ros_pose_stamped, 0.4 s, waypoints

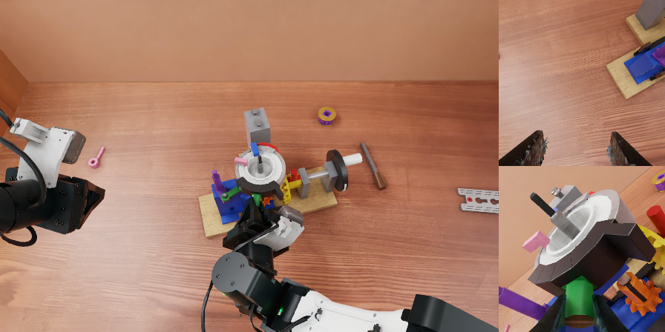R 301 48 163, 98 7 -19, -8 -74 -67, 17. L 257 296 310, 55 -14 -82, -24 -97 0, 42. Camera 54 8 754, 49 8 -87, 5 -100 -6
right_pose: {position: {x: 0.3008, y: 0.0478, z: 0.1627}, orientation: {x: -0.729, y: 0.257, z: -0.581, w: 0.256}}
right_gripper: {position: 0.0165}
left_pose: {position: {x: 0.2569, y: 0.2964, z: 0.3097}, orientation: {x: 0.947, y: -0.114, z: 0.297, w: 0.037}}
left_gripper: {position: 0.0422}

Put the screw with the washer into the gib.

right_pose: {position: {x: 0.3001, y: 0.0467, z: 0.1614}, orientation: {x: -0.667, y: 0.350, z: -0.535, w: 0.382}}
right_gripper: {position: 0.0000}
left_pose: {position: {x: 0.2572, y: 0.2965, z: 0.3094}, orientation: {x: 0.947, y: -0.114, z: 0.297, w: 0.036}}
left_gripper: {position: 0.0432}
